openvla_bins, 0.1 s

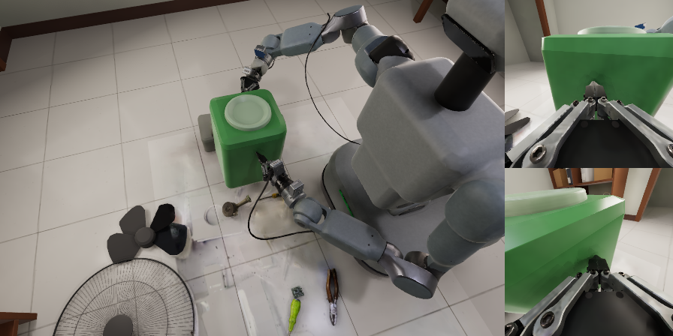R -59 -285 1155, -48 87 -8, -86 -45 26, 0. L 19 -55 1017, -57 -70 44, 82 -49 29, 0. Camera 1218, 0 -50 -87

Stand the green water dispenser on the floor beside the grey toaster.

128 133 136 128 128 128 0 128 132 136 128 127 129 0
